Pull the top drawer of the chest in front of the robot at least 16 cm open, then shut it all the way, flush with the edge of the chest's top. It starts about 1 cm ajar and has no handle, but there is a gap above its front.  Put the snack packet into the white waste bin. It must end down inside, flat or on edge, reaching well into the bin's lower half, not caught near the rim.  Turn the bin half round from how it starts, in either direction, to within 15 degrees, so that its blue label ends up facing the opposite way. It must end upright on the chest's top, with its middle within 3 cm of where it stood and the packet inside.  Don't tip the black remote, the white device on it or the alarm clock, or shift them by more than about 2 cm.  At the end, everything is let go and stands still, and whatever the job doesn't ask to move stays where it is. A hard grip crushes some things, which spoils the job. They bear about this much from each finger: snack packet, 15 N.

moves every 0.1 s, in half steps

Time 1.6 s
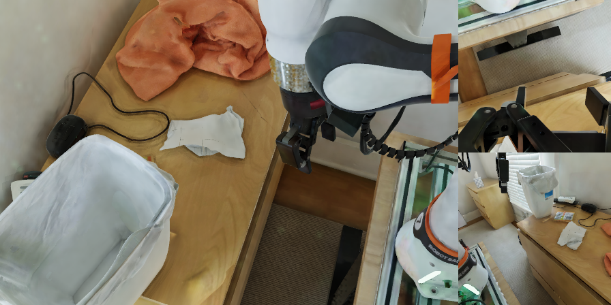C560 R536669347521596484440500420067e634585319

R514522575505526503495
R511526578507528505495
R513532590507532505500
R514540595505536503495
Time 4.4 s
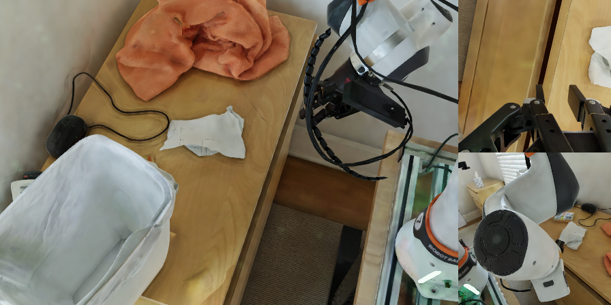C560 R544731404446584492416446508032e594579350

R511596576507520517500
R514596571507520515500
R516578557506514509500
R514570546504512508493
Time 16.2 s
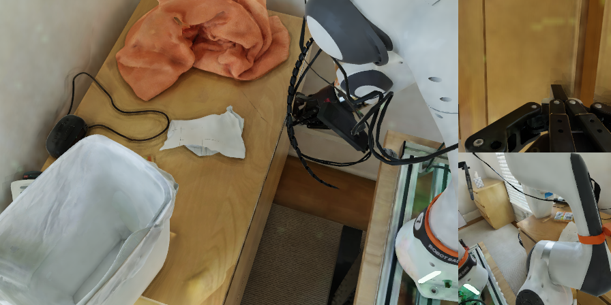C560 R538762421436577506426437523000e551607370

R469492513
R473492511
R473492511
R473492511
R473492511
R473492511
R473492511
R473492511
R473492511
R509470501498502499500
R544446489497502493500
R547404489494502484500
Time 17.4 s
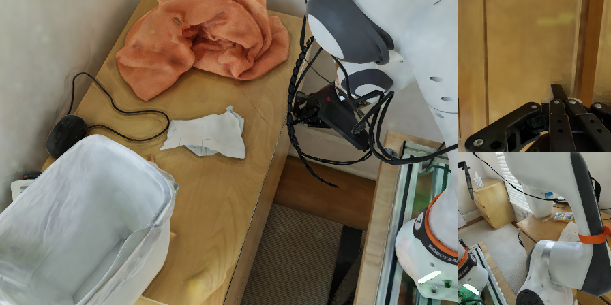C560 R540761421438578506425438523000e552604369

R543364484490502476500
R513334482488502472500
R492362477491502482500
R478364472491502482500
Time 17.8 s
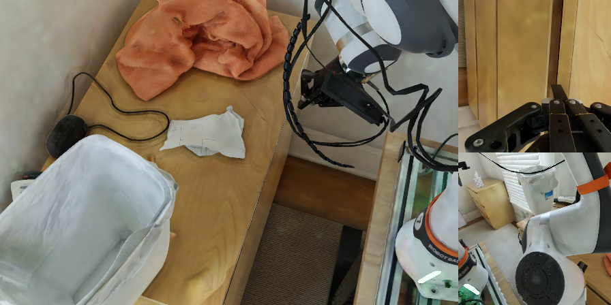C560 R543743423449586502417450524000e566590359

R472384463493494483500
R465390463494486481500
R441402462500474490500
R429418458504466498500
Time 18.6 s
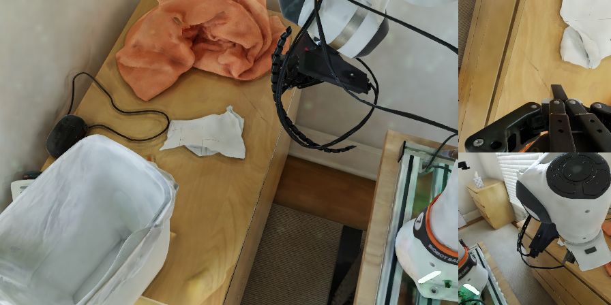C560 R527723416456590491410456500000e587580349

R430472468504464498500
R422470468504462498500
R432474475504466498500
R428474474504464498500
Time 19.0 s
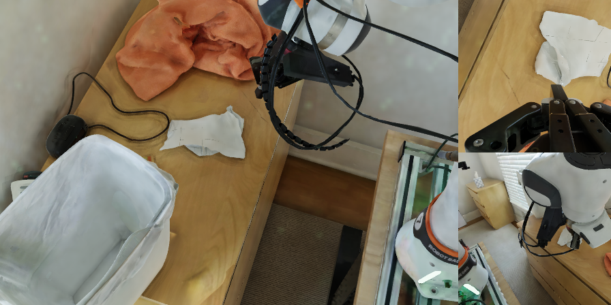C560 R516719411458590486412456483000e586580348

R426476473504462498500
R439482479504466498500
R433486478505462496500
R429490475506456495500
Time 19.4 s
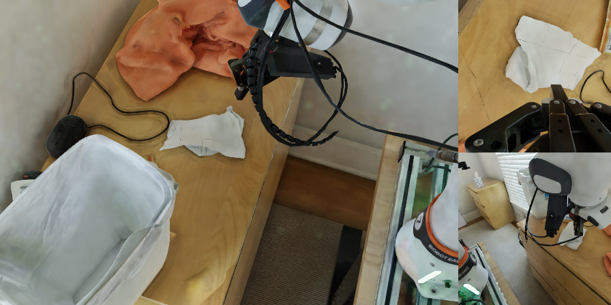C560 R506715407459589480417454468000e583580347

R442494479506462495500
R436498477507460493500
R431502474509456494500
R446504480506462495500
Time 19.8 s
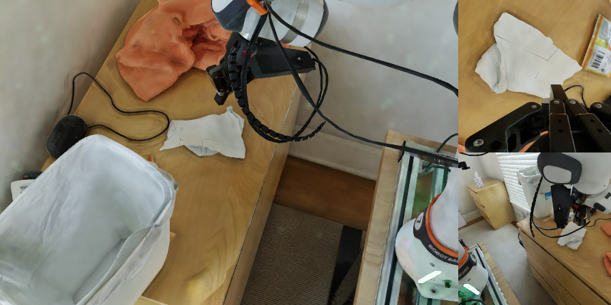C560 R495714403463589475425455451000e577582346

R439508475503460495500
R434512472502456494500
R449512479502464494500
R441518476502460494500
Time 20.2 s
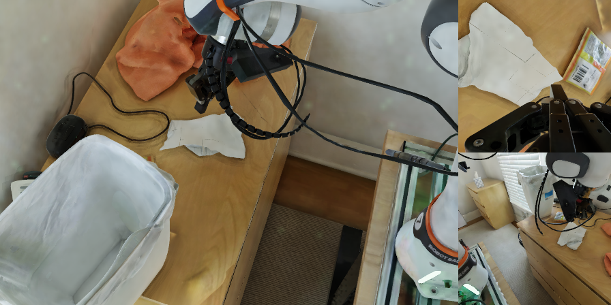C560 R486714397467589469435455439000e569584346

R437524471502456494500
R450520477501462496500
R444526476501460496500
R440530471501458496500
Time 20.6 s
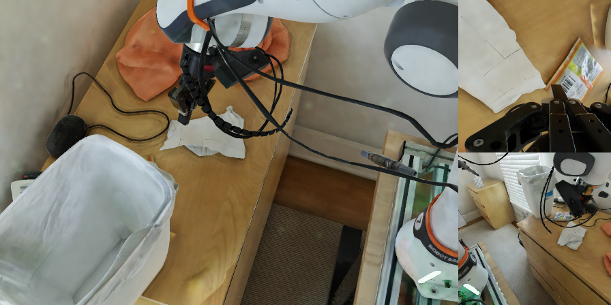C560 R478717392474589462448454428000e561588346

R452524479501464496500
R444528476501462496500
R439530472501458496500
R450524480501464496500e449542514
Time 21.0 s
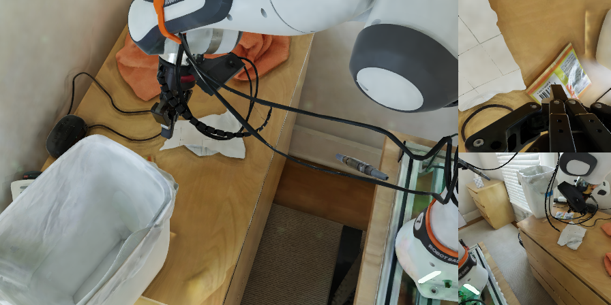C560 R469720385480588457463453420000e553594346

R445528477501460496500e445548516
R442530475501456496500
R454524483501462496500
R446526480502460497500
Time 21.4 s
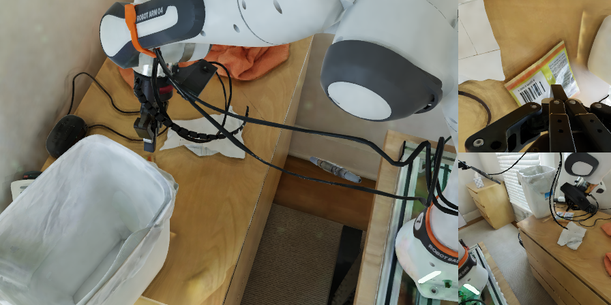C560 R461724379488587452478451416000e546600347

R439530475502456497500
R449524482503462495500
R448526481503462495500
R449526482503462495500
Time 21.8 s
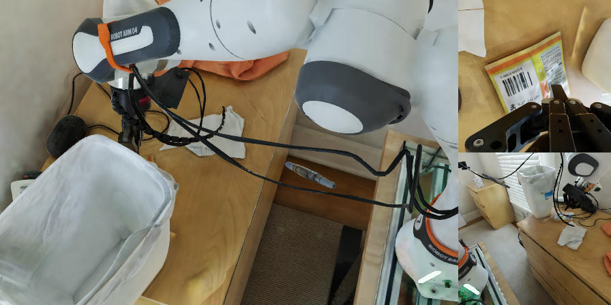C560 R453728374496586450494449414000e539607348

R453524484503464495500
R465518495505472496500
R470516498506476495500
R473514501506478495500
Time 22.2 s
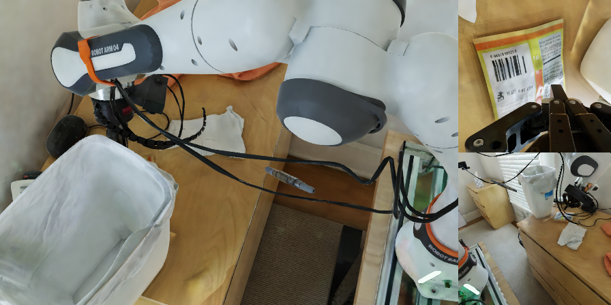C560 R447731370502586449506449414000e535614349

R476510500505478496500
R477508501505480496500
R482508502506482495500
R485506504506484495500
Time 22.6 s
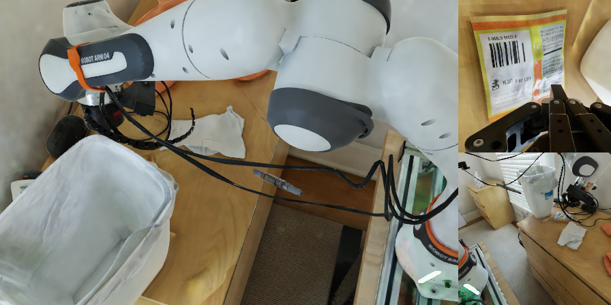C560 R444732368505586448512448415000e532618349

R486506503506484495500
R486506503506484495500
R488506504506486495500
R493504507506490495500
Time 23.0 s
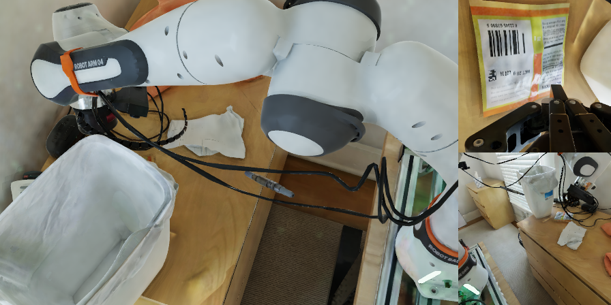C560 R442733367508585448517448416000e530621350

R498502510508492496500
R501500513508494496500
R502496511508496496500
R503496509508496496500
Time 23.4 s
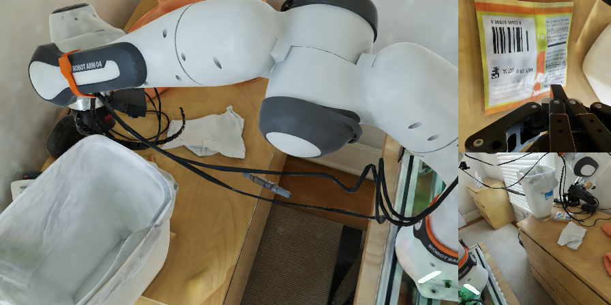C560 R441734367509586449518449416000e530623350

R503496507506496495500
R502498504503498495500
hold
hold
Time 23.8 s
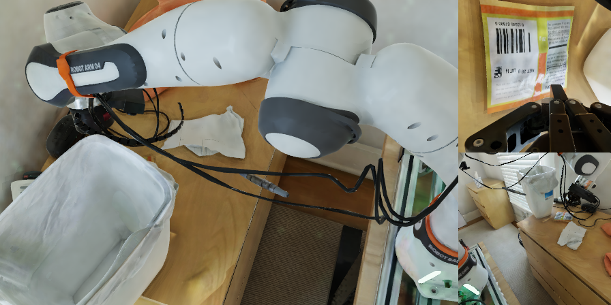C560 R442733368511586451519450416000e530623350

hold
hold
hold
hold
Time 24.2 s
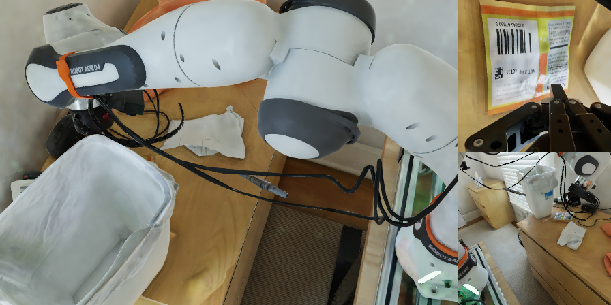C560 R442733368512586451518450415000e529624350

hold
R501522496506500502500
R502548490512500504500
R502558487512500504500
R504562488510500502500
R506552492508500503500
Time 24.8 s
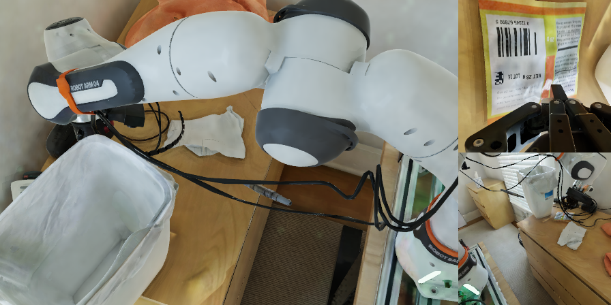C560 R442740366512588454518453414000e528625348

R504542501505502503500
R513528499505518503500
R522522496504534505500
R535520492504548505500
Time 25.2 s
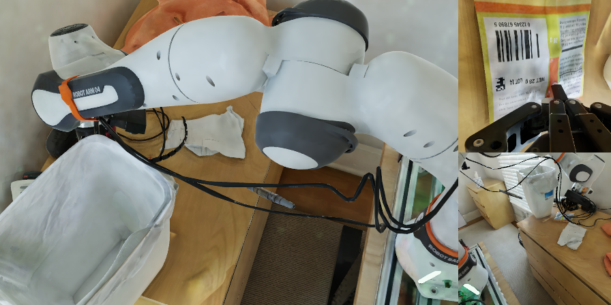C560 R441743366508589455512454412000e528624347

R550516488502556504500
R567510488502554501500
R584510488503552499500
R596510491503550499500
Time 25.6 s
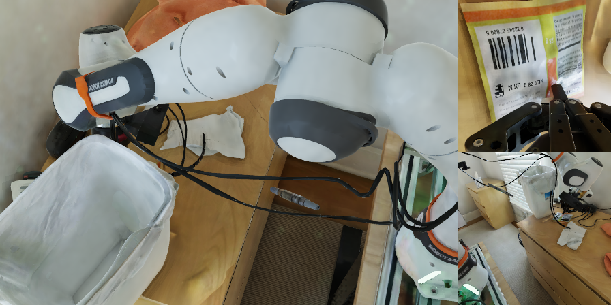C560 R445743365496589454490454412000e532616345

R607510494503548499500
R613510491503544499500
R617510489504542498500
R619508483504540498500
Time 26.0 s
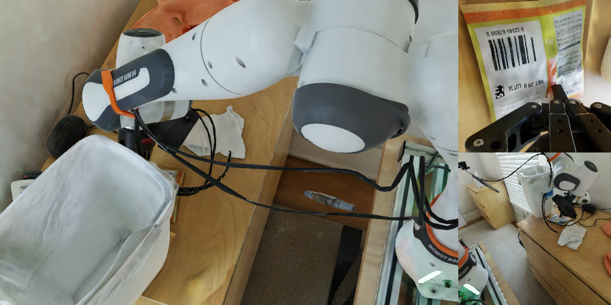C560 R454743365486588455473453416000e538608343

R621508477504538498500
R621506472505536496500
R623506473505536496500
R623506473505536496500e567438488
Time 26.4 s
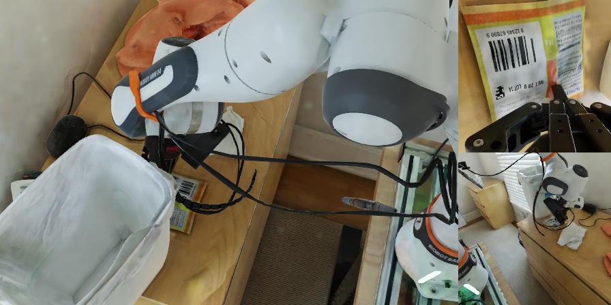C560 R465743362479588458459453422000e545600341

R624506476504536498500
R624506479504536498500
R626506480504536498500
R622506485504534498500
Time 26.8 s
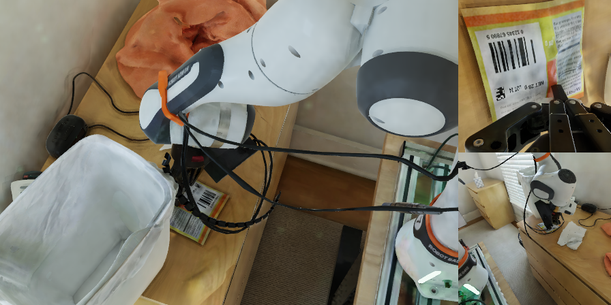C560 R476742359472588462446453430000e551594340

R621506487507532497500
R616506490507528497500
R614506494507526497500
R593506496507518497500
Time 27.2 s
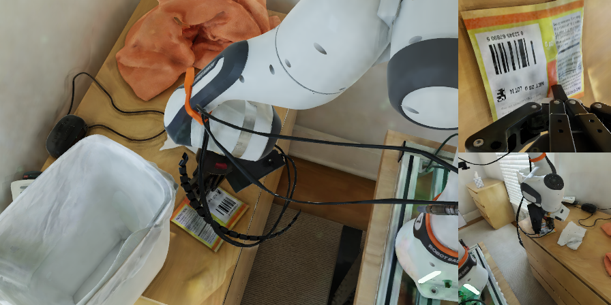C560 R485742357467588466437452439000e557590339

R589508498507518497500
R582508501507516497500
R580508500508516496500
R572508501508512496500
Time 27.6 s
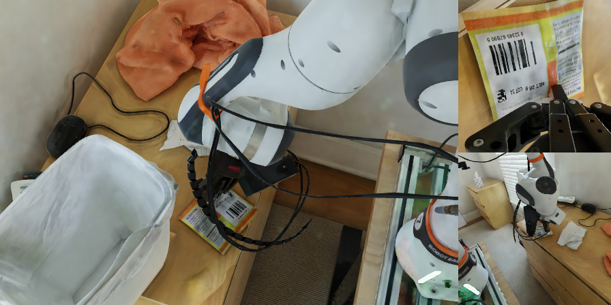C560 R490742357464588468432452445000e560588339

R570510500506510495500
R568510501506508495500
R567510502508510496500
R568510503508510496500
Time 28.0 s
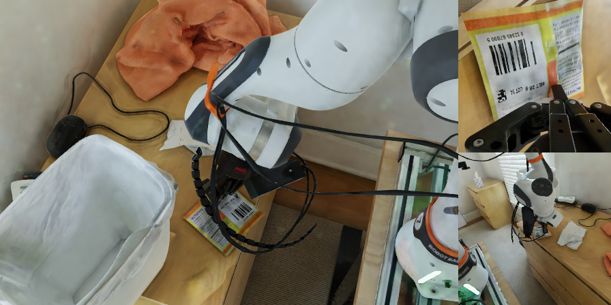C560 R493742357462588470430452448000e561587339

R569510502508510496500
R569512502509508494500
R565512501509506494500
R559512502509504494500
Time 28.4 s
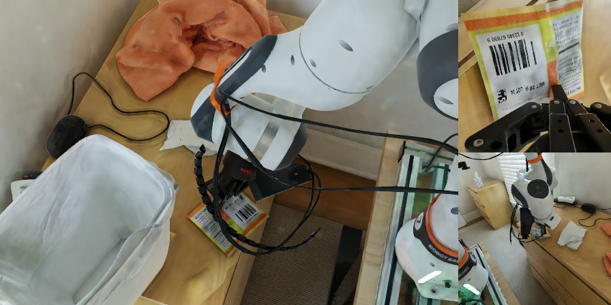C560 R495742356461587471428451450000e562587339

R555512502507502493500
R552514502507500493500
R500500500500500500500
hold
hold
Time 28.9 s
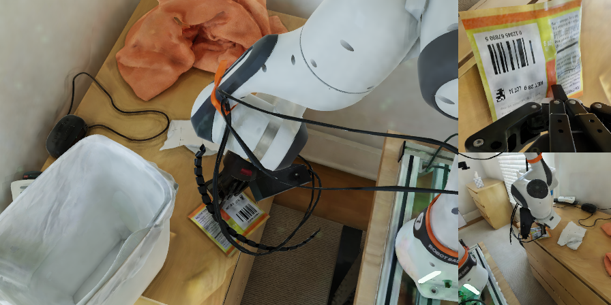C560 R495742356461587471428451451000e562587339

hold
R504502501
R506502502
R506502502
R506502502
R506502502
R504502501
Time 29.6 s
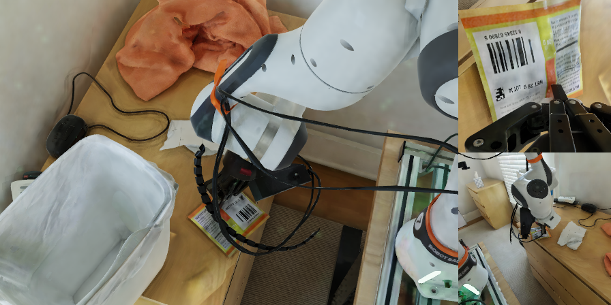C560 R495742357461587471428451451000e562587339

R506502499
R504502498
R503502499
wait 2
R509500497
R519502494
R516502494
R520502492
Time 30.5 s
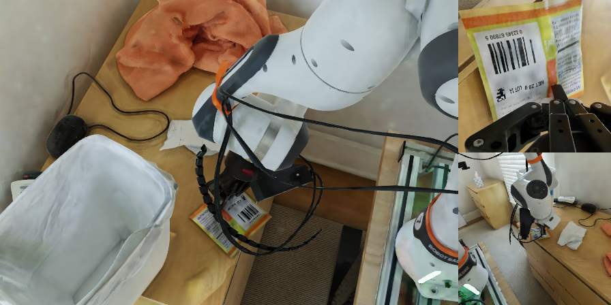C560 R496742356461587471428452451000e562587339

R526502491
R527502489
R531502490
R532502488
